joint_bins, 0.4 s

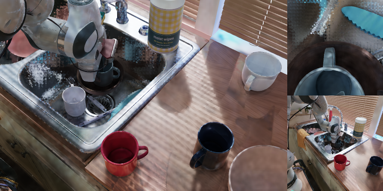R joints 23 30 -5 -120 2 156 123, 573 188 -95, 9 3 -100, -87 -48 -9, 45. Camera 75 -394 716, 50 38 -78, 61 -79 0

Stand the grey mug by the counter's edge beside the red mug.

130 128 127 129 127 127 129 2
